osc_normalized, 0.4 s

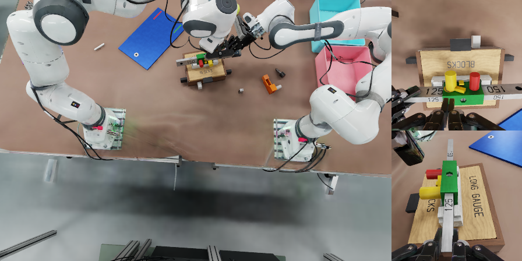R 378 -112 116, -28 66 -70, 96 22 -18, 15. L 330 -38 201, 17 4 -98, -23 97 0, 1. Camera -246 9 1035, 22 1 -98, 6 -100 0

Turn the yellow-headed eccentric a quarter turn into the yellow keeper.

[-0.012, -0.003, -0.015, 0.044, -0.187, 0.012, 1.00, 0.002, 0.001, 0.000, 0.000, 0.000, 0.000, 0.96]
